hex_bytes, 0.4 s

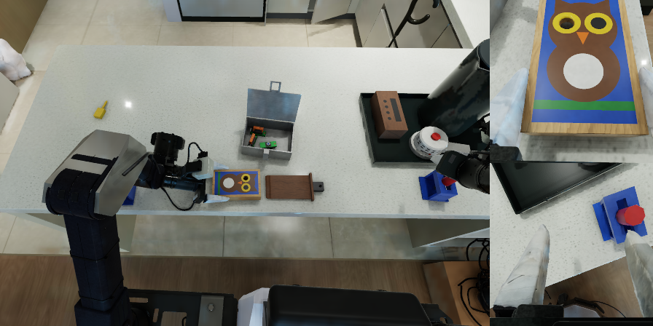R 446 542 253, 14 85 51, 90 10 -42, 55. L -53 663 258, 90 44 1, 1 0 -100, 76. Camera 691, 0 90 43, 100 0 0

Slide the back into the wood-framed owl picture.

7206AD856A568475696F2800800800800800800A14
